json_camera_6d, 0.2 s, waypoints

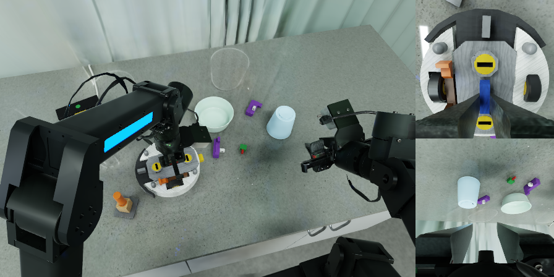R 238 13 584, -26 -20 94, -94 29 -19, 34. L -94 57 689, -1 52 85, -31 -81 49, 12. Camera 713, 1 -52 -85
{"right": {"position": [0.238, 0.013, 0.584], "rotation": [0.236, 0.934, 0.267, -0.937, 0.292, -0.191], "gripper": 0.034}, "left": {"position": [-0.094, 0.057, 0.689], "rotation": [-0.951, 0.258, -0.172, -0.310, -0.814, 0.491], "gripper": 0.012}}

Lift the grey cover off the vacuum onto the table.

{"right": {"position": [0.238, 0.013, 0.584], "rotation": [0.236, 0.935, 0.265, -0.937, 0.291, -0.192], "gripper": 0.036}, "left": {"position": [-0.094, 0.057, 0.689], "rotation": [-0.951, 0.260, -0.169, -0.310, -0.814, 0.492], "gripper": 0.000}}
